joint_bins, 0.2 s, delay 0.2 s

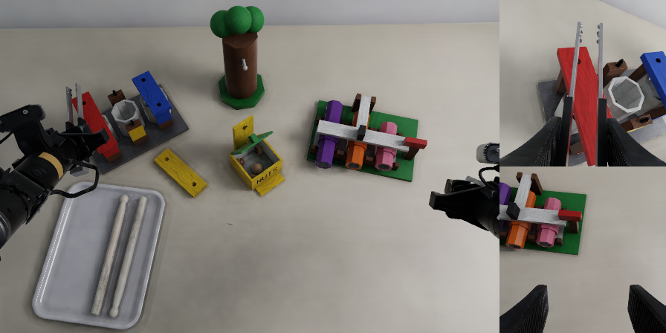R joints -4 54 -40 1 43 -1, 248 -331 220, 63 -6 -78, -11 -99 -2, 58. L joints 3 87 -36 41 -7 -60, 386 309 140, 77 -1 -64, 21 -94 27, 31. Camera -2 1 856, 41 0 -91, 0 -100 0

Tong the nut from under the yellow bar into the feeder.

128 128 128 128 128 128 156 146 124 142 150 114 138 79
